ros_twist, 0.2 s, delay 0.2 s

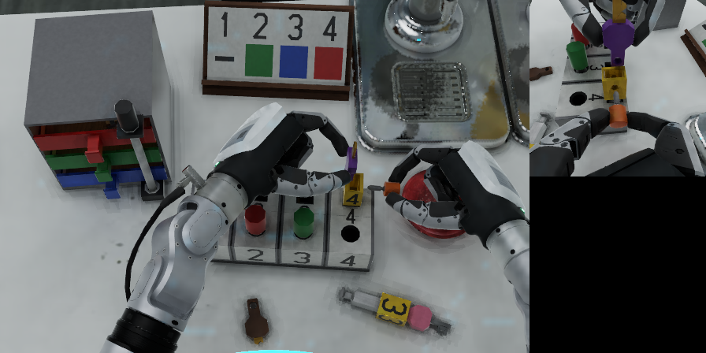R 377 -135 90, 13 87 -48, 99 -15 -1, 15, tips 11 117 166, 7 153 174, -1 112 105, -22 117 102, -41 128 102. L 386 -70 136, -7 -95 -29, 100 -7 0, 25, tips 13 113 162, 20 159 175, 17 111 102, 38 117 97, 57 126 93. Camera -18 -4 843, 48 3 -88, 2 -100 -3

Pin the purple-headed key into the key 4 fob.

right_twist: {linear: {x: 0.000, y: 0.000, z: 0.000}, angular: {x: 0.00, y: 0.00, z: 0.00}}
right_gripper: {position: 0.000}
right_thumb: {thumb_x: 0.000, thumb_y: 0.000, thumb_z: 0.000}
right_index: {index_x: 0.000, index_y: 0.000, index_z: 0.000}
right_middle: {middle_x: 0.000, middle_y: 0.000, middle_z: 0.000}
right_ring: {ring_x: 0.000, ring_y: 0.000, ring_z: 0.000}
right_little: {little_x: 0.000, little_y: 0.000, little_z: 0.000}
left_twist: {linear: {x: 0.002, y: 0.005, z: -0.006}, angular: {x: 0.00, y: 0.00, z: 0.00}}
left_gripper: {position: 0.000}
left_thumb: {thumb_x: 0.000, thumb_y: 0.000, thumb_z: 0.000}
left_index: {index_x: 0.000, index_y: 0.000, index_z: 0.000}
left_middle: {middle_x: 0.000, middle_y: 0.000, middle_z: 0.000}
left_ring: {ring_x: 0.000, ring_y: 0.000, ring_z: 0.000}
left_little: {little_x: 0.000, little_y: 0.000, little_z: 0.000}
